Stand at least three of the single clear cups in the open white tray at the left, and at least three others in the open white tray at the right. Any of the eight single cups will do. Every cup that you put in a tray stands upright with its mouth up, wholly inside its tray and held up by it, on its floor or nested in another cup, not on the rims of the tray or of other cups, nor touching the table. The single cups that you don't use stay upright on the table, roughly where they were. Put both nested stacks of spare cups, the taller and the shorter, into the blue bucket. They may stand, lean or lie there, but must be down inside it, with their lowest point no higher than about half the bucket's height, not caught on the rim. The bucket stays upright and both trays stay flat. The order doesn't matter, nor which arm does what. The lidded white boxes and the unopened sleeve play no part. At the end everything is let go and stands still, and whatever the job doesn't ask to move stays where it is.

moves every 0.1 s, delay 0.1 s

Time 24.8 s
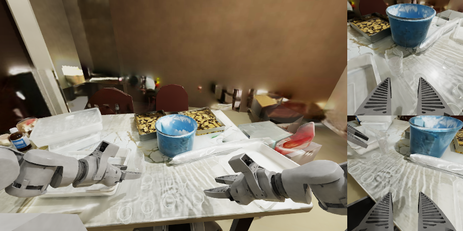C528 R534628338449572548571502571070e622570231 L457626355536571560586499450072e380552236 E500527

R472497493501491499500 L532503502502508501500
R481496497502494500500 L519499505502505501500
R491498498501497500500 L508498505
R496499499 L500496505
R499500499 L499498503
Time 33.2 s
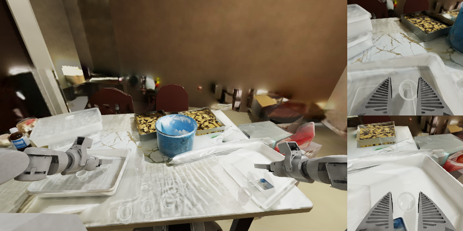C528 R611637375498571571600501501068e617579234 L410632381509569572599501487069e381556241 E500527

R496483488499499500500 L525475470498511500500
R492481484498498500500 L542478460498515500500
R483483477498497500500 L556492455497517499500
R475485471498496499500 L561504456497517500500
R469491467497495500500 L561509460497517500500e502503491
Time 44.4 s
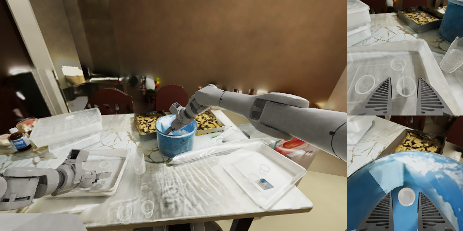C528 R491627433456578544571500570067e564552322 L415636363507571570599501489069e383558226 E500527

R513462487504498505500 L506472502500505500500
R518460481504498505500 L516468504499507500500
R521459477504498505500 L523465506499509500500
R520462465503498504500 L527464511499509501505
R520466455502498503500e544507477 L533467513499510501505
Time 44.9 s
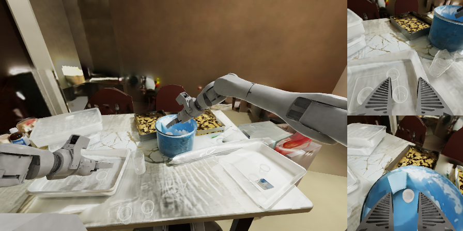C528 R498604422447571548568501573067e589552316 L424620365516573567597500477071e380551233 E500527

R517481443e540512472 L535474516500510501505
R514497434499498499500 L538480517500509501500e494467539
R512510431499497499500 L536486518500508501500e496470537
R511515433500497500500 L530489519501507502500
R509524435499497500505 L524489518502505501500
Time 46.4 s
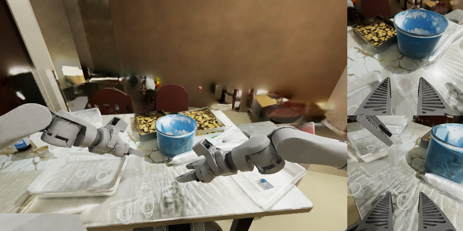C528 R509628355444572541559500581070e623563274 L455616376531575558589500454074e380545263 E500527

L499499502
hold
hold
hold
hold
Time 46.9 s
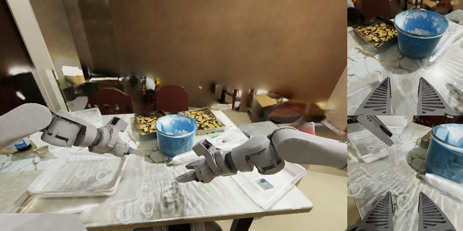C528 R508628355443571541559501580070e623563274 L455616376530575559589500454074e380545263 E500527

hold
R499504501 L501506501
R499509501 L503512501
R497512500 L505517501
R496514500 L505519503
R496514501 L505520503
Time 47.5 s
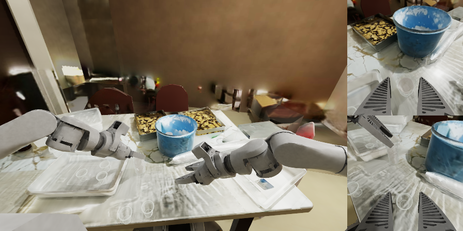C528 R508632355443571542559500580070e623565273 L456621377530575559589501454074e380547263 E500527

R497514501 L504520503
R497513501 L503519504
R497512500 L503518504
R497509501500499501495 L503514503500500500495
R497507501500499501495e495509497 L503511503500500500495
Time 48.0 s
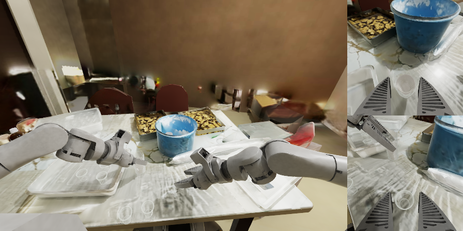C528 R507639356443571541559501581070e621568272 L456632378530576558589501454074e382552264 E500527

R498506501500500500492e495509497 L503507504501500499492
R499506499499500500492 L502505504501500499492
R500503500499500500492 L502503501500500499492
R501501501500501499492 L502500501500500499492
R500500500500500499492 L501498502501500499492
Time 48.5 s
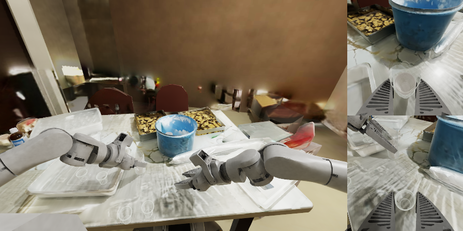C528 R506641357443571541559501581055e620571271 L457636378530576558588500453058e382554265 E500527

R499500498500500500492 L501498502501500500492
R500500499500500500492 L500499501500500500492
R500500499500500500495 L500498501500500500492
R501493500500500500495 L501490500500500500495
R500485500500500500506 L501481499500500500506
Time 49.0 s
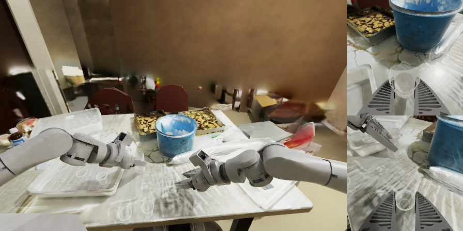C528 R506641356443571541559501581051e619570272 L457635379530575559589501453053e382553265 E500527

R501473502 L501463499
R502465503 L500450499
R502464504 L500450501
R502466504 L500454501
R502479503 L500473501e497482504
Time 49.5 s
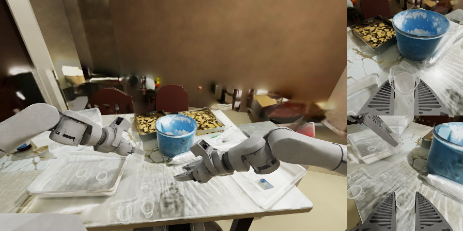C528 R506627355442571540559502581051e621567275 L458615379531575558589500454053e381548267 E500527

R502492503e498502501 L499489502e498488501
R501498502e497505500 L500497500
R500502499 L503498499
L503498499
R501500502 L503498499
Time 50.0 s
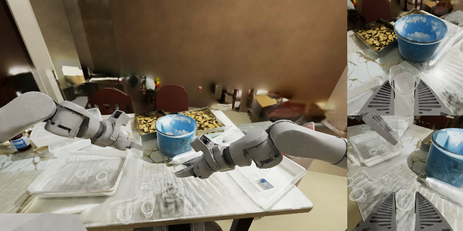C528 R506624356443571541559501581051e621566276 L457611379530575559589501454053e380544268 E500527

L502499500
hold
hold
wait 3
R508498502500502500500 L502491501502500499500
R516496505500504500500 L503482503504500498500
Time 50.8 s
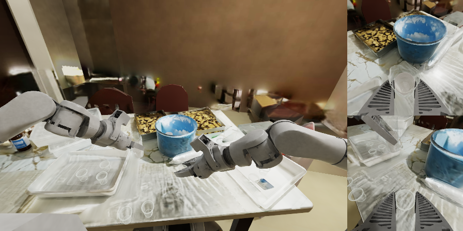C528 R507624356443571541560501580051e621565275 L457609379530575559589501454053e380544268 E500527

R527493506499507500500 L509475509505500497500
R536491508499509501500 L516471514505501497500
R547491512500512500500 L522466524504501498500
R555492512500513500500e520463471 L525466529
R543495509500510500500e513471477 L531459540e519487555
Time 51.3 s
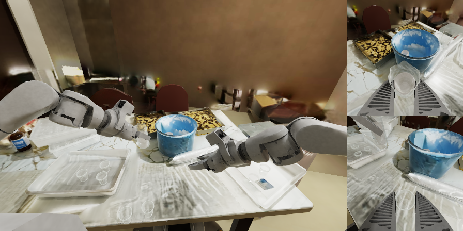C528 R524617363450570551571500570051e629555268 L465598385534570563588499453053e383543274 E500527

R527511496496506500500 L537457546e525481560
R521505500498505500500 L541455555504501500500
R520505500498506500500 L547465556503502500500
R521513494496506501500 L548482554
R524511497497506501500e498513482 L548494553e544481544
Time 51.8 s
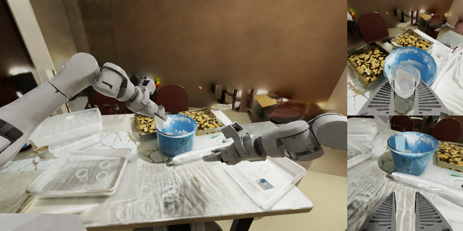C528 R539614369457569558579499561051e632549259 L485586409535570563588500452053e398539302 E500527

R537520496495509501500e494530476 L545517546e541484535
R548519501496512501500 L537523548501500500500
R554523505497514501500 L528543537498501501500
R555526507497515501500e486536479 L523553529496501502500
R552528509498514501500e485535483 L516558525496501503500
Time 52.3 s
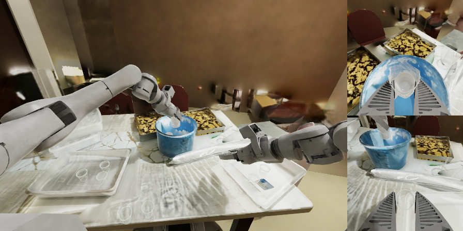C528 R562619373469571564590500544051e629559249 L503602430534572560587500450053e419535319 E500527

R546525512500513501500 L514557523496501503500
R534526508500511501500 L511545518497501502500
R523527505499509502500 L509533514498500502500
R512523503499506502500 L506523511
R507518503500504501500 L505517508
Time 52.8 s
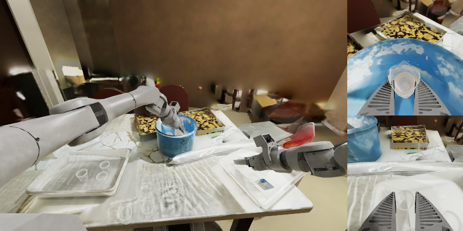C528 R582633377482572567597501525051e624570243 L509627438532577554586499449053e439534325 E500527

R503513503 L502511506
R501511503e495508498 L500509505
R499508502e495507498 L500507504
R498508501 L500506503
R497506500500499500519 L499504503501501501522
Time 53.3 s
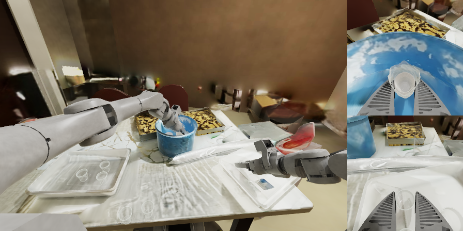C528 R585639378484571568597501523051e622573242 L511633440532577554586499450053e446534326 E500527

R497502501501500500519 L498503502501501501522
R496500501501500501512 L497501502500500501513
R496501500 L497501501
R496501499 L497500501e499503500
R497501499 L497501501
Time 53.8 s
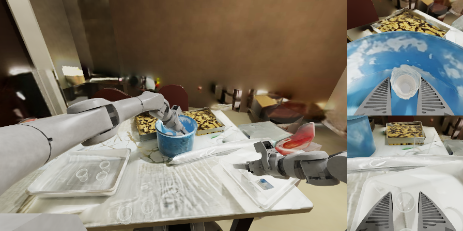C528 R585640379484571569597501523068e622573242 L510632442532577555586500449073e447534326 E500527

R497501499 L499506496
R498501500 L498503499
hold
hold
hold
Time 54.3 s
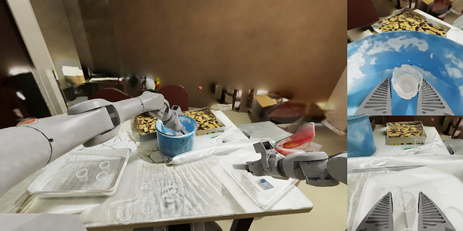C528 R584640378483571568597501523068e622573242 L510633441532577555586500449073e447535326 E500527

hold
hold
R500496499 L499496499
R500492497 L498492497
R502487495 L496486496
